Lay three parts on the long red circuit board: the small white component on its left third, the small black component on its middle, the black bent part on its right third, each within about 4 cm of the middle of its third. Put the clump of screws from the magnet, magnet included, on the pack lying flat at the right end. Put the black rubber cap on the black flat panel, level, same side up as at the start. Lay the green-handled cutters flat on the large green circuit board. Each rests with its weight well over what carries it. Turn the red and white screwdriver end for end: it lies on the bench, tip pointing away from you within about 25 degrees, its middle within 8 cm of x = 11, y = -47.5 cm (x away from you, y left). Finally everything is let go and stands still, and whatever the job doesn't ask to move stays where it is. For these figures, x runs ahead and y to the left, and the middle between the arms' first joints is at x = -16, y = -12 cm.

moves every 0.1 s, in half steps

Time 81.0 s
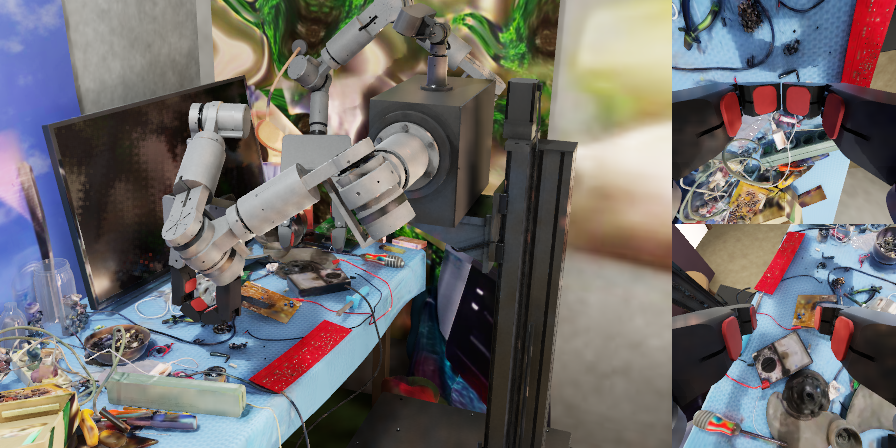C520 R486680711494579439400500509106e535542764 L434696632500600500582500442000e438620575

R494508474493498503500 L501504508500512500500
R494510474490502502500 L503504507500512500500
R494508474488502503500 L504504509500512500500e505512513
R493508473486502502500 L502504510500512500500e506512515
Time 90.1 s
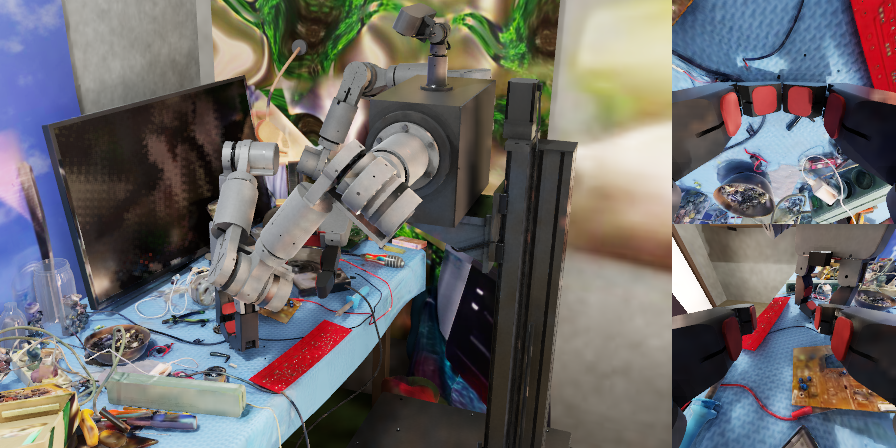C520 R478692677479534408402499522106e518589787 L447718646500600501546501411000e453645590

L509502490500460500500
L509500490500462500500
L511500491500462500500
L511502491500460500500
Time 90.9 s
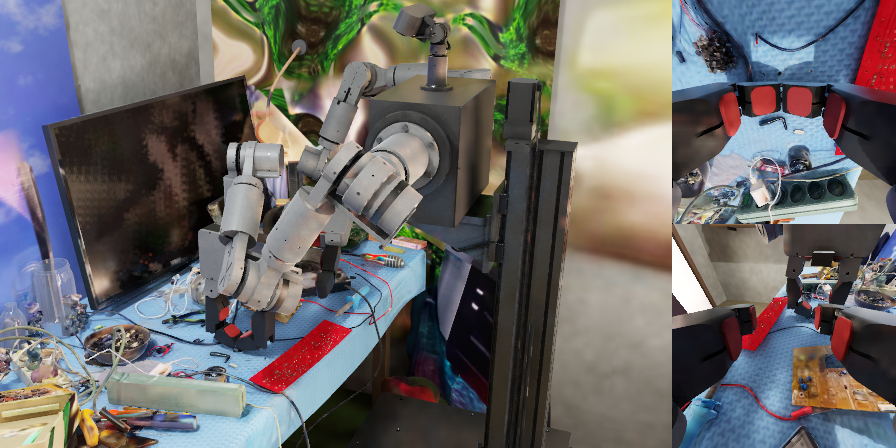C520 R478692677479534408402499522106e518589787 L450718644500600501586500450000e456649590

L500500500500478500500
L502500499500494500500e493496494
L500492500e486486493
L500484500
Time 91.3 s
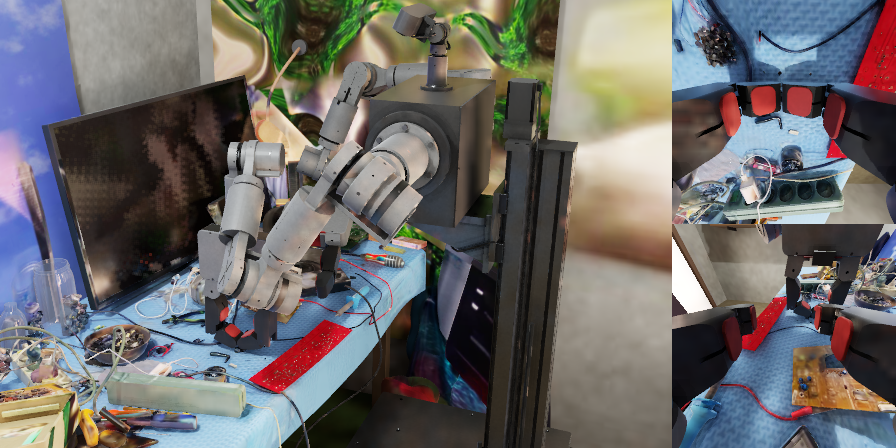C520 R478692677479534408402499522106e518589787 L450718644500600500589500455000e456649591

L500478500
L500474500
L500474500e477472496
L499472498e470466491
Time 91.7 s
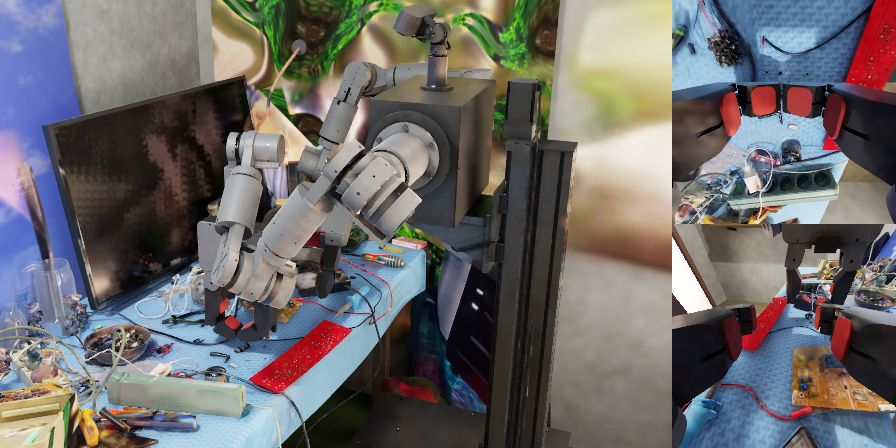C520 R478692677479534408402499522106e518589787 L450712644500600500589500455000e453645592

L498472496
L496472495
L496472495
L498470496e471462488
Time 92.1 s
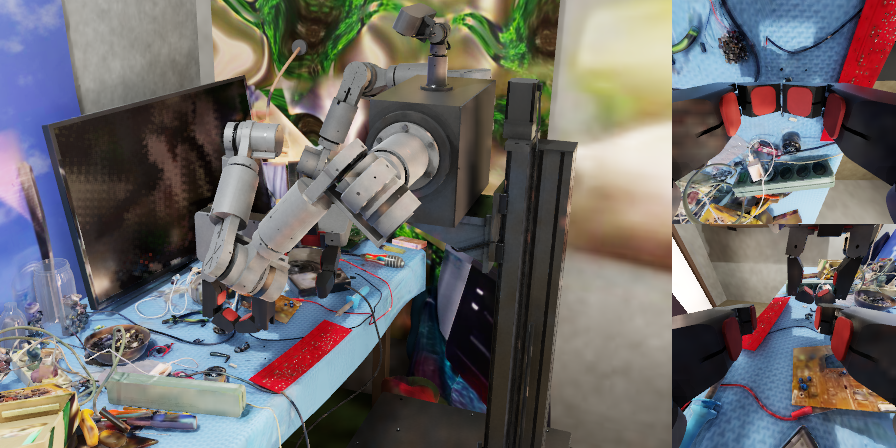C520 R478692677479534408402499522106e518589787 L450707643500600500589500455000e450641591

L499482498e471462482
L494492491
L495492487
L494492485
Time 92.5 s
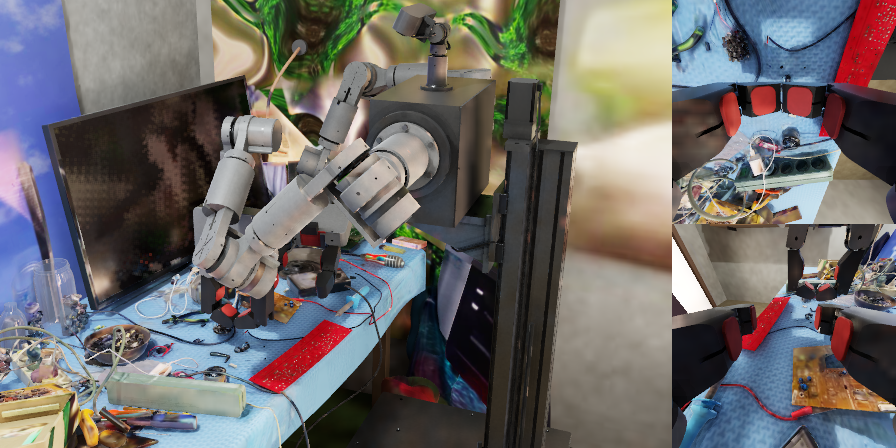C520 R478692677479534408402499522106e518589787 L449704642500600500589500455000e446636588

L493492488e481476475
L494494490e479472474
L494492490
L496494491
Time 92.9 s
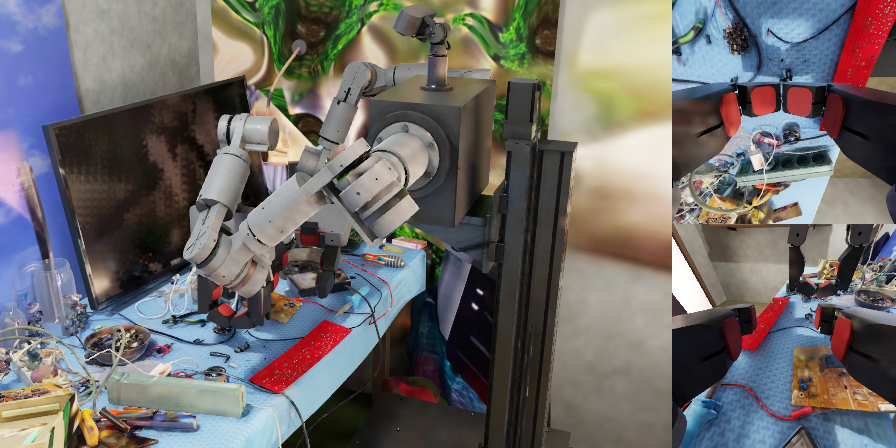C520 R478692677479534408402499522106e518589787 L448703639500600500589500455000e444632585

L496496491
L497496493
L497496493e489482485
L498496494e489480483
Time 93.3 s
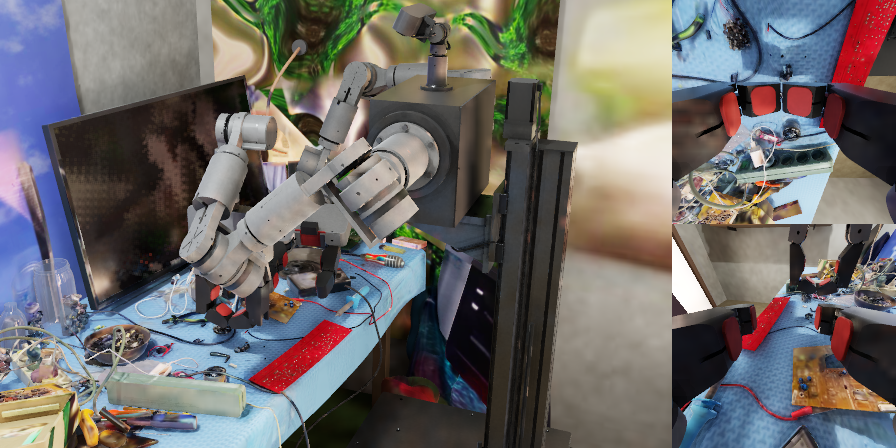C520 R478692677479534408402499522106e518589787 L447702637500600500589500455000e443631583

L496496495
L496496495
L498496494
L498498496
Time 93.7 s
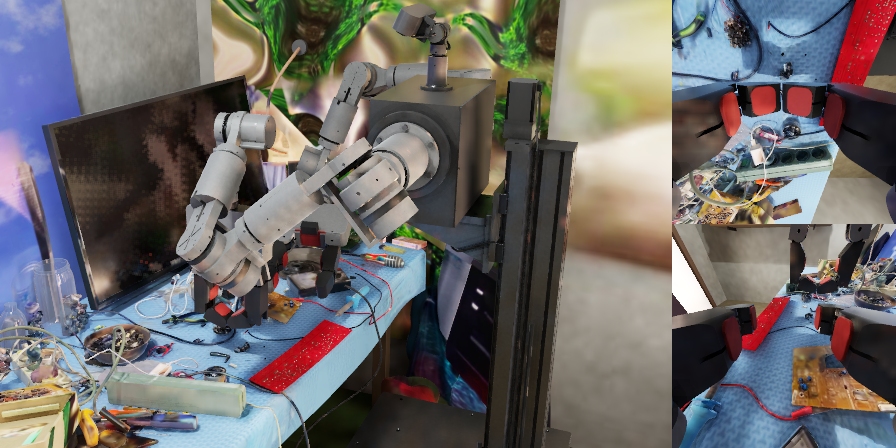C520 R478692677479534408402499522106e518589787 L447701637500600500589500455000e442630581

L498498496
L498498496
L498498496
L498498496e494488491
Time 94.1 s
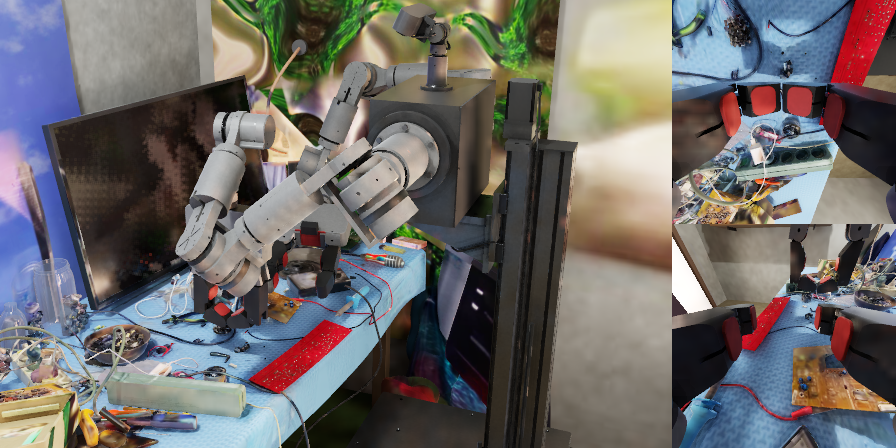C520 R478692677479534408402499522106e518589787 L446701636500600500590500455000e441629580

L498496496e494488490
L497496497
L497498497
L498498496
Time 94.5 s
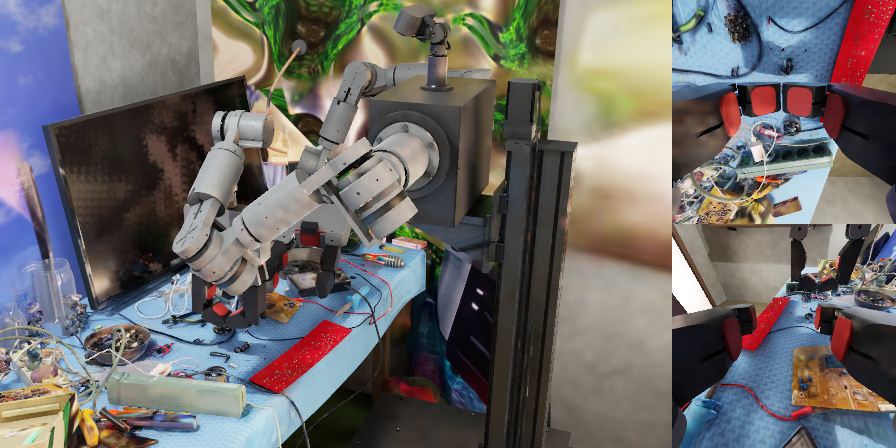C520 R478692677479534408402499522106e518589787 L446701635500600500590500455000e441628579

L498498496
hold
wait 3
L496490495
L490480491
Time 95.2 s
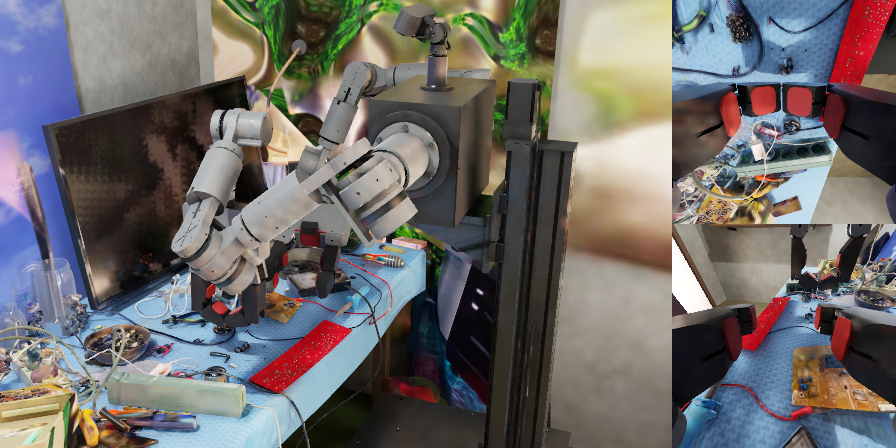C520 R478692677479534408402499522106e518589787 L445699634500600500590500456000e440627578

L487476488
L487476488500498500500
L487478490
L487478490e489468485
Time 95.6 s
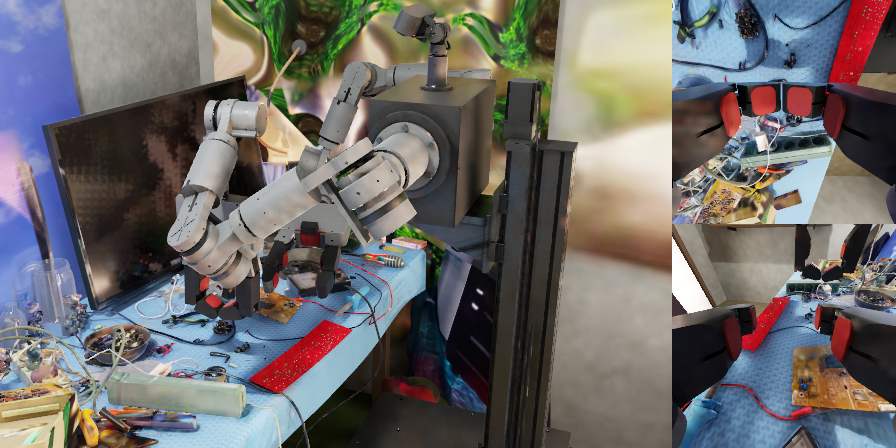C520 R478692677479534408402499522106e518589787 L442694632500600500590500456000e439623577

L490480491500498500500e489468483
R493500492497502499500 L488482487
R485502485 L487482484
R481502480498504501500 L486482482
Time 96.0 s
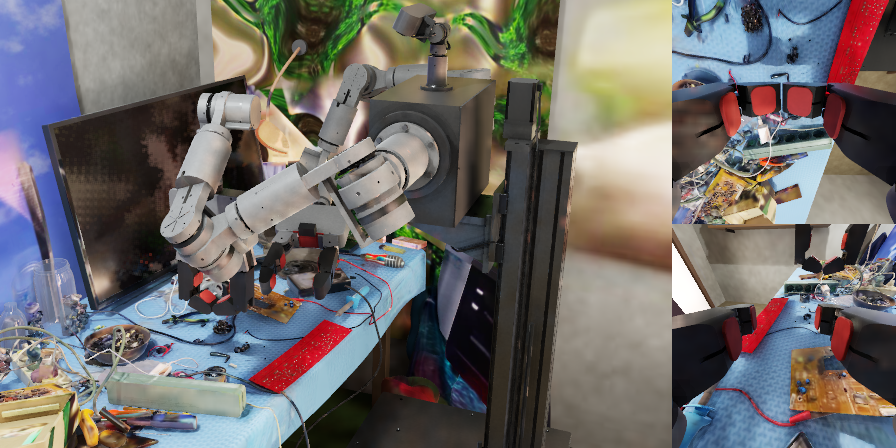C520 R475692675478533408403499523106e518591787 L440690629500600501590500457000e437619574

R481500480 L486484482500498500500
R480502482498504501500 L485484480
R481502480498506501500 L485484480e494476474
R484504483 L489486483500498500500e495474476
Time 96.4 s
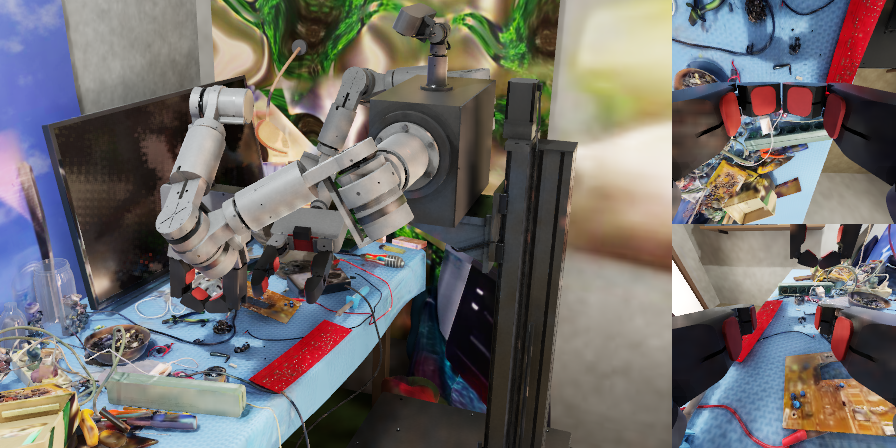C520 R471693672475532409404499526106e517592785 L437687626500600500591500458000e436616570

R485504485500504500500 L489488483
R484504481 L487490479
R482504482498504501500 L484490476
R483504479 L486490476500498500500
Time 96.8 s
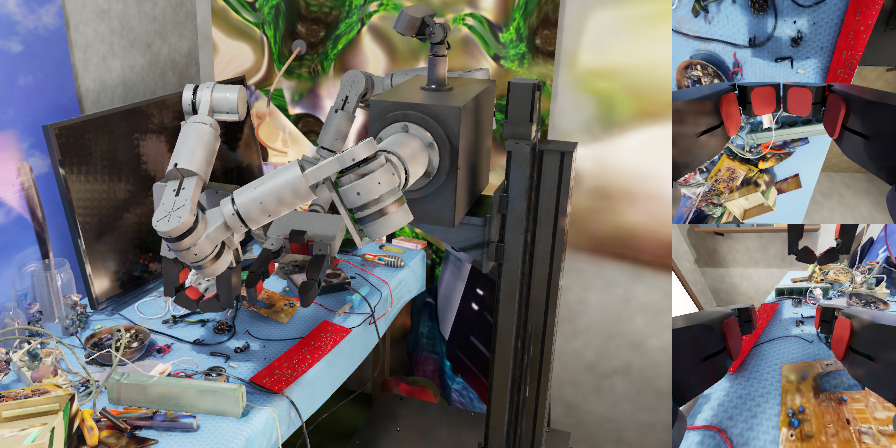C520 R468693667472531409404499529106e516595783 L434685621500600501591500459000e436613565

R482504482498504501500 L486490477
R482504482498506501500 L486490477
R484504483 L487490479500498500500e499482477
R484506483499504498500 L487492479e499482477
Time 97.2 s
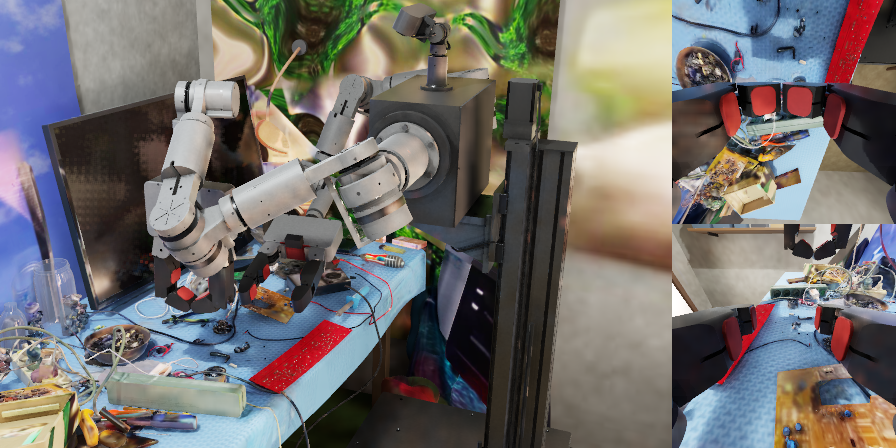C520 R464694663469530410405499532106e515597781 L431683616500600500592500460000e436611561

R484508483 L487490479
R484508483498504501500 L488490477500498500500
R484508481498506501500 L486490477
R484508481 L486492477
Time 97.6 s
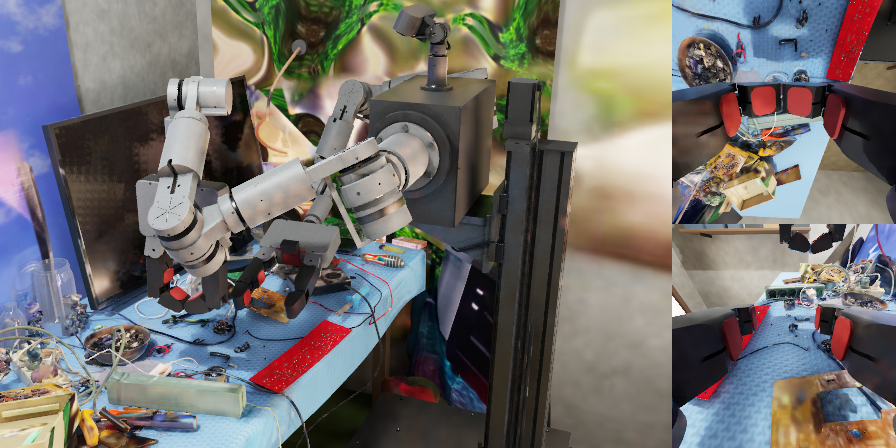C520 R461696660467530411406499535106e515600779 L429681612500600501592500461000e436609557

R485506485500504500500 L487492479
R486506486 L491492482498498501500
R490504491 L493494488
R492504490498502501500 L498498494
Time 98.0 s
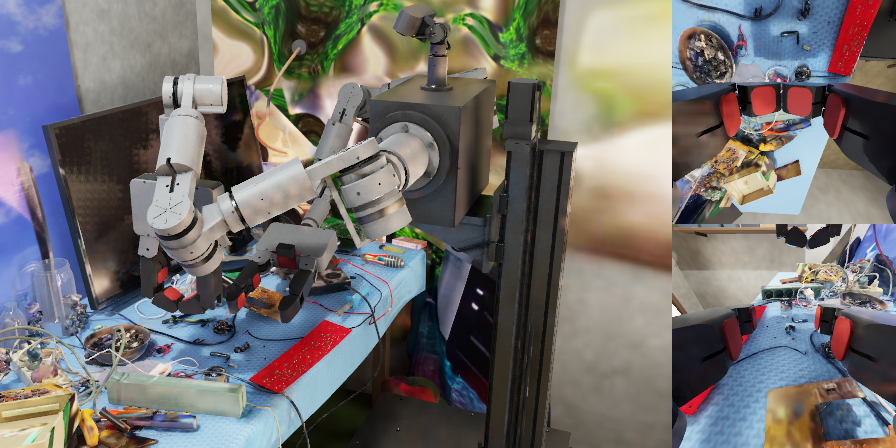C520 R458697657465529411407499537106e514602777 L427679609500600500592500462000e436608555

R491506489
R491506489498502501500
R492506490
R492506490500504500500
